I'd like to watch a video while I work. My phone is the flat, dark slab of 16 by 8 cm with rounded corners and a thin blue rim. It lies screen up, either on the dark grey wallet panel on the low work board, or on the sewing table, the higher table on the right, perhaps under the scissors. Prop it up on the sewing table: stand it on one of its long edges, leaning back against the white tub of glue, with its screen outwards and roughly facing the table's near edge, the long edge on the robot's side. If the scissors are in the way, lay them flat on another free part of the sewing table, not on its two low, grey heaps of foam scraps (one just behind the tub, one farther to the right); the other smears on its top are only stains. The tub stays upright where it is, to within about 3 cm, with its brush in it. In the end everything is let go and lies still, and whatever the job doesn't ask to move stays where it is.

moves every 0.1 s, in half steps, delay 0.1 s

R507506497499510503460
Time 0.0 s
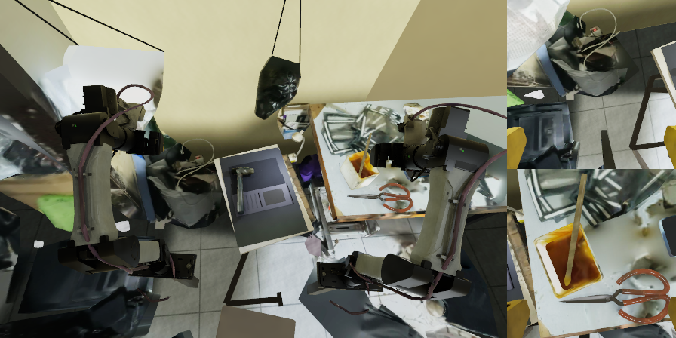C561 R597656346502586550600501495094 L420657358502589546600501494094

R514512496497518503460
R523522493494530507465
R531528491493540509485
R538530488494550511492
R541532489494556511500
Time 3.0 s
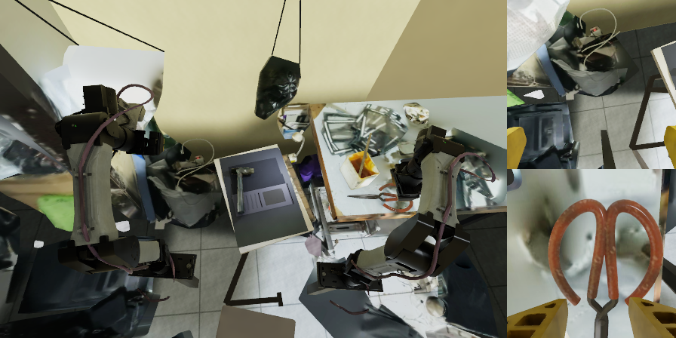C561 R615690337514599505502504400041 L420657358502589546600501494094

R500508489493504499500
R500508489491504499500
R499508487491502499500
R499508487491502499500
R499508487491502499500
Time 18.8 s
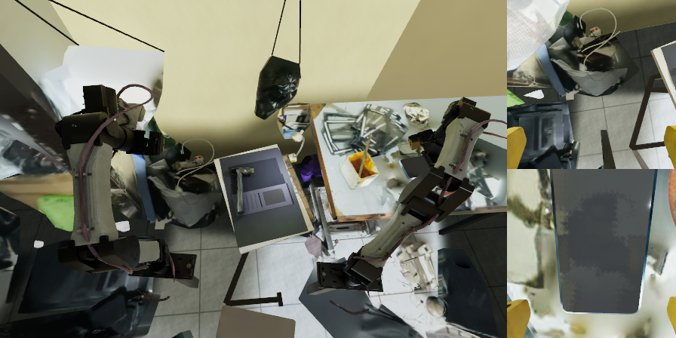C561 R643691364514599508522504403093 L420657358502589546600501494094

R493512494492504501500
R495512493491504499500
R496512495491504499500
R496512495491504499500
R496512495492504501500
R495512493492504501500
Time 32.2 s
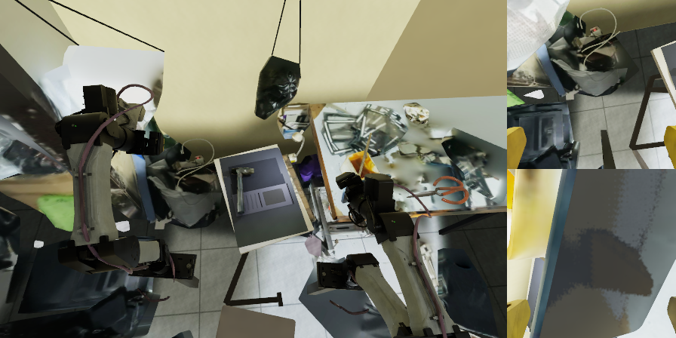C561 R576694338496574567550559437093 L420657358502589546600501494094

R527442478492516482500
R522414469497512488500
R514400461499510492500
R509406459495508493500
R508420458493508494500
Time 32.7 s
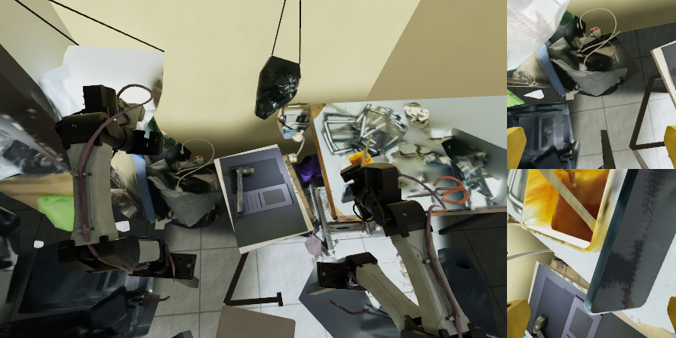C561 R577678336504575566552555435093 L420657358502589546600501494094

R511462465489508494500
R513496475488508492500
R514514481489508494500
R512510488493506494500
R512506493498506494500
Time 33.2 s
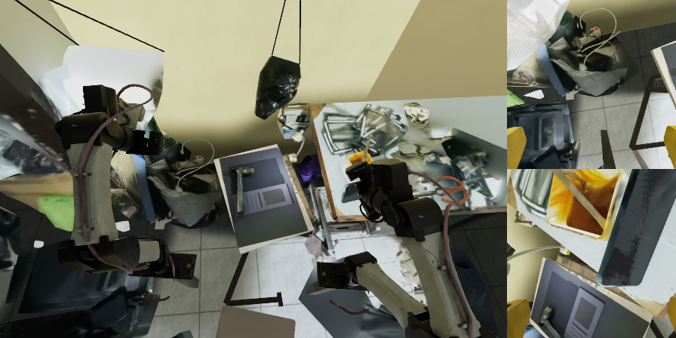C561 R577671331505576564552553433093 L420657358502589546600501494094

R511504495498506494500
R511502495498506494500
R509502496498506496500
R509502496500504496500
R509500496500504496500
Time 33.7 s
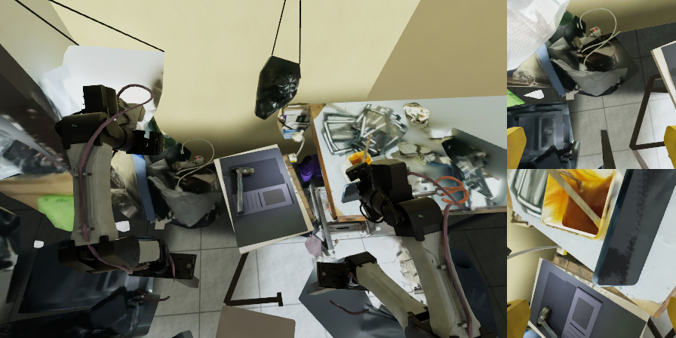C561 R577671331506577563551552432093 L420657358502589546600501494094

R509500496500504496500
R509500496500504496500
R509500496500504496500
R509500496500504496500
R509500496500504496500
R509500496500504496500
R507500497
R506500498
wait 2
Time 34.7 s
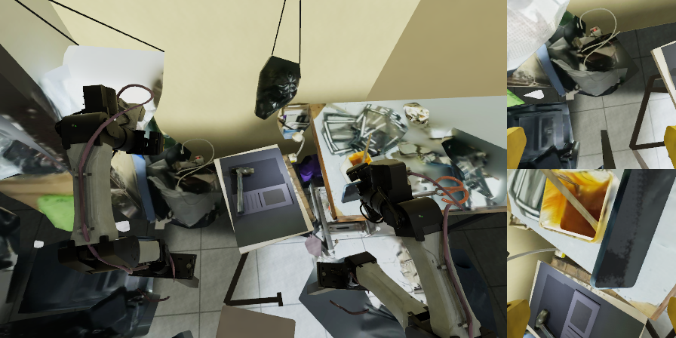C561 R578671331508577563552551431093 L420657358502589546600501494094

hold
hold
hold
hold
hold
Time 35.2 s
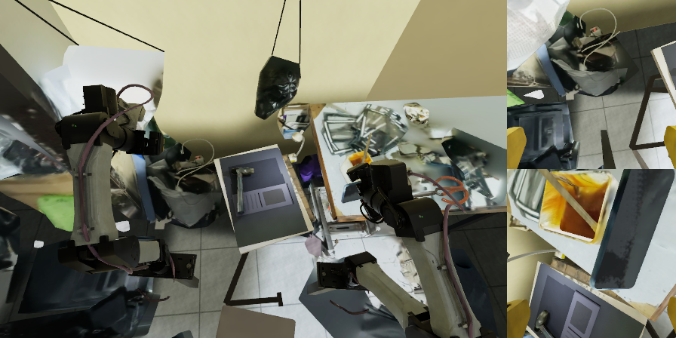C561 R578671331509577563551551431093 L420657358502589546600501494094

hold
hold
hold
hold
hold
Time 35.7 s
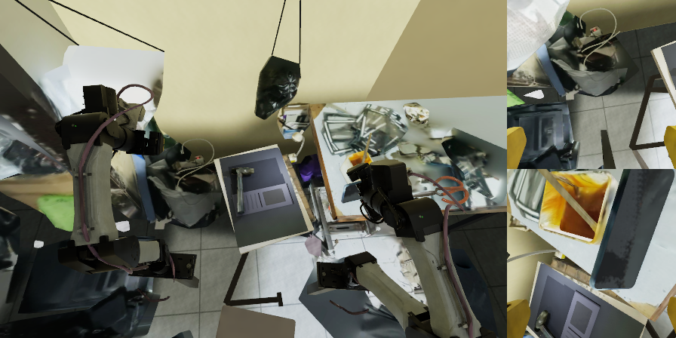C561 R578671331509577563551551431093 L420657358502589546600501494094

hold
hold
hold
hold
hold
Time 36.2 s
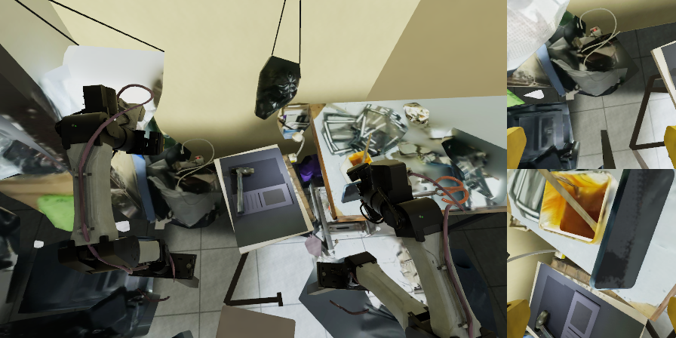C561 R578671331509577563551551431093 L420657358502589546600501494094

done
